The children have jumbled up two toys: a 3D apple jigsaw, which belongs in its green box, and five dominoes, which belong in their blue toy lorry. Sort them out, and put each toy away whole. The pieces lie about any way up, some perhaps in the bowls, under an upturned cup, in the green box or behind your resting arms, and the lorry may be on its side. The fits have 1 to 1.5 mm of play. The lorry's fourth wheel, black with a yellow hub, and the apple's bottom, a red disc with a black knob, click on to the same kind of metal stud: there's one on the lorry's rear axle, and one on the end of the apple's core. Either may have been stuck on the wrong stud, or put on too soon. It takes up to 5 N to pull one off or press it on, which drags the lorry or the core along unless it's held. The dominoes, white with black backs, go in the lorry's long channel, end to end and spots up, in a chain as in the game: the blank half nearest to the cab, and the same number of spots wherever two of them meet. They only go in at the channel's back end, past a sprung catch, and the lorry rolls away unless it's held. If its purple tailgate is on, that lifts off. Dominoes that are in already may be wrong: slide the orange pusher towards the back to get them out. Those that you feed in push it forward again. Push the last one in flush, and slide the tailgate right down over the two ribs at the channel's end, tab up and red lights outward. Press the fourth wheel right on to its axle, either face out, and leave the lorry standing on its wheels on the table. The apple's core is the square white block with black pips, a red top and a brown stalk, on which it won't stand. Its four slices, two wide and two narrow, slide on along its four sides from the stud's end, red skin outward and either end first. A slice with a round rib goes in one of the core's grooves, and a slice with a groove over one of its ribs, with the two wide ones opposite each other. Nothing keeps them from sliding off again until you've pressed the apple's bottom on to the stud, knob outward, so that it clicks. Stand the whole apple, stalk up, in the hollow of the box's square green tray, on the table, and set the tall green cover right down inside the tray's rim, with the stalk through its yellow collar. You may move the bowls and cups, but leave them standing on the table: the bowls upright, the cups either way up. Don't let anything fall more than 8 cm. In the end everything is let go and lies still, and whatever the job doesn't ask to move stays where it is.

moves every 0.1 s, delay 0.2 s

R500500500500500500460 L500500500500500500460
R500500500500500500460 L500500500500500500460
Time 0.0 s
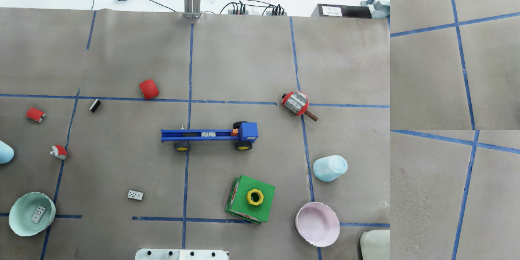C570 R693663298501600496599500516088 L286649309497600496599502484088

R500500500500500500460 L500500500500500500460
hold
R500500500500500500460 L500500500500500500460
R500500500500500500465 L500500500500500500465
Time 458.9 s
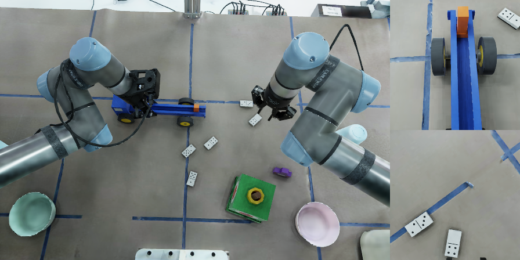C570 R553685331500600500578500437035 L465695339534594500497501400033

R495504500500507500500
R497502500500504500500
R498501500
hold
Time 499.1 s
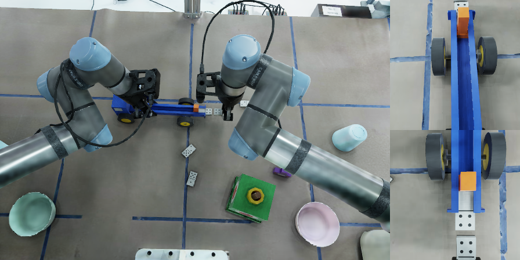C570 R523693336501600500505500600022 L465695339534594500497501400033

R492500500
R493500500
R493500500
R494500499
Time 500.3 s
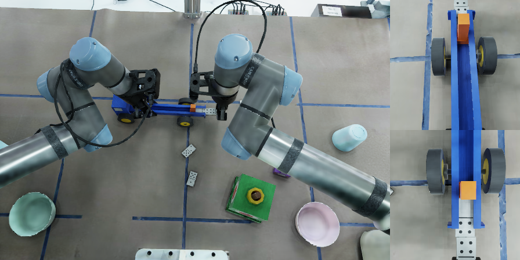C570 R519692336501600500505500600022 L465695339534594500497501400033

R496500500
R496500499
R495500499
R496500499
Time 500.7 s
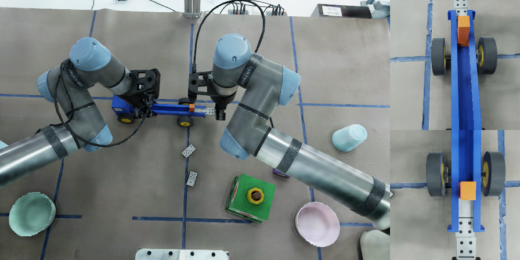C570 R518692337501600500505500600022 L465695339534594500497501400033

R497500500
hold
hold
hold
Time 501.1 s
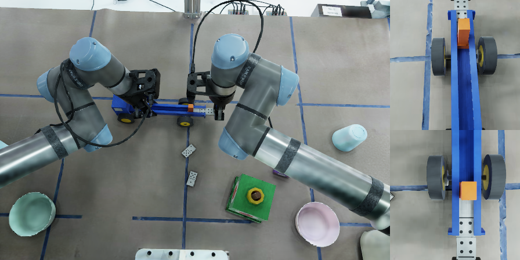C570 R517692336501600500505500600022 L465695339534594500497501400033

hold
R500499500
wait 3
R499499499
hold
R498499500
R498500500
R498500500
R497500500
R497501500
R497501500
R497501500
R497501500
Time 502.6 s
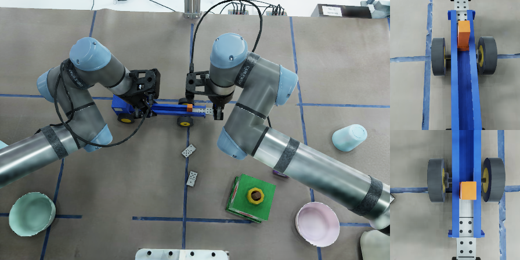C570 R516692337501600500505500600022 L465695339534594500497501400033

R496500500
R496500500
R495500500
R495500500
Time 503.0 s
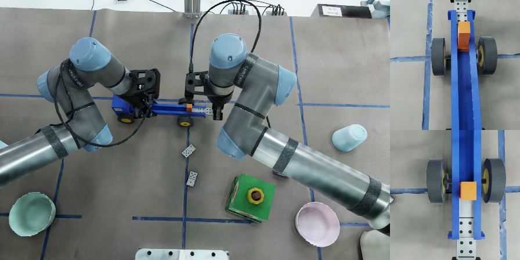C570 R516692336501600500505500600022 L465695339534594500497501400033

R495500500
R495500500
R496500500
R496500500
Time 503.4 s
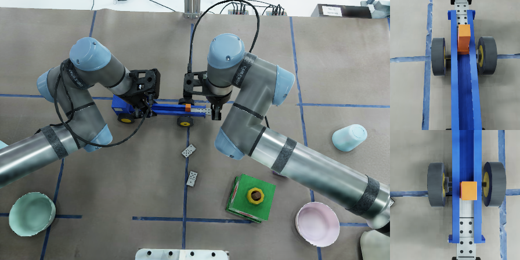C570 R515692336501600500505500600022 L465695339534594500497501400033

R496500500
R496500501
R496500501
R496500501
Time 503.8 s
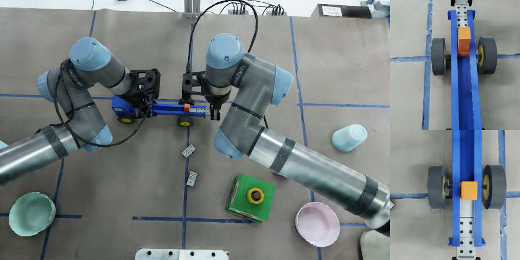C570 R514692336501600500505500600022 L465695339534594500497501400033

R496500501
R496500501
R496500500
R496501500
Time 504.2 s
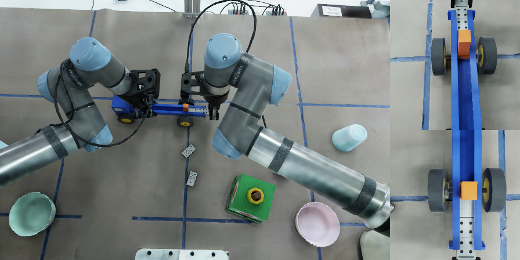C570 R513692337501600500505500600022 L465695339534594500497501400033

R496501501
R496501501
R496501501
R497501501
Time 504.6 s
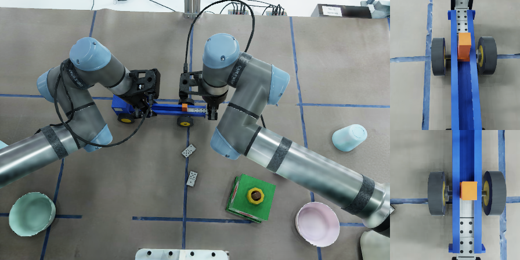C570 R512692337501600500505500600022 L465695339534594500497501400033

R497501500
R497500500
R497500500
R498500500
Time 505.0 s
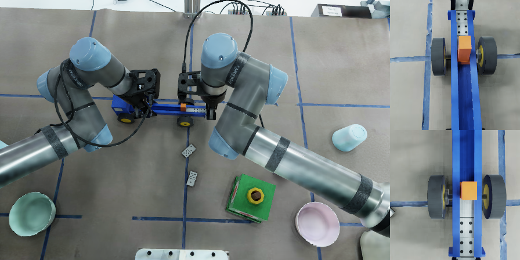C570 R511692337501600500505500600022 L465695339534594500497501400033

R498501500
hold
hold
hold
hold
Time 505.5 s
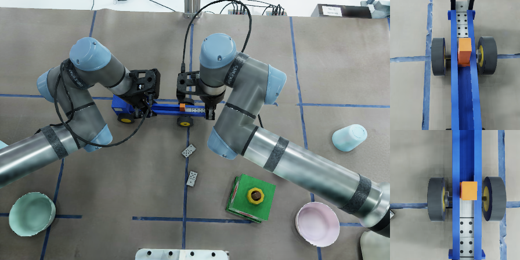C570 R510692337501600500505500600022 L465695339534594500497501400033

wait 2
R500500500500500500514
R500500500500500500511
R500500500500500500510
R500500500500500500511
